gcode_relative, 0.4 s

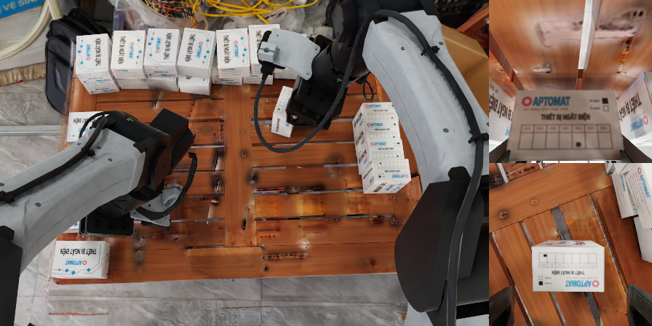R 422 -67 99, 6 33 -94, 98 -21 -1, 76. L 226 235 39, -9 58 -81, -99 -15 0, 50. Camera 100 -15 703, 32 3 -95, 10 -99 0

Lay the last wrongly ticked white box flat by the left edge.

T1 G91 G1 X-0.2 Y10.8 Z-32.5 A-0.5 B0.4 C-0.1 S76.9
T2 G91 G1 X-2.3 Y2.8 Z-8.8 A0.6 B0.8 C-0.3 S8.9
